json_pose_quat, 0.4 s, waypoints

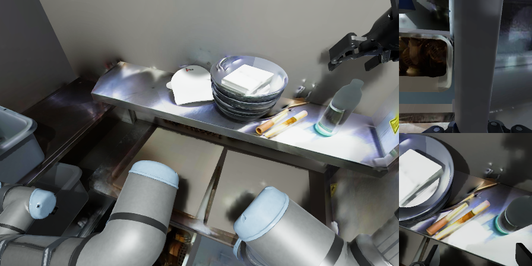R 374 -356 733, 50 0 -87, 2 -100 1, 87. L 240 583 170, 28 4 -96, 25 96 11, 15. Camera -91 1 974, 69 0 -72, 2 -100 2
{"right": {"position": [0.374, -0.356, 0.733], "rotation": [0.002, 0.966, 0.008, 0.259], "gripper": 0.087}, "left": {"position": [0.240, 0.583, 0.170], "rotation": [0.136, 0.135, 0.981, 0.037], "gripper": 0.015}}

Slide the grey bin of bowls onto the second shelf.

{"left": {"position": [0.233, 0.589, 0.141], "rotation": [0.136, 0.149, 0.978, 0.044], "gripper": 0.000}}
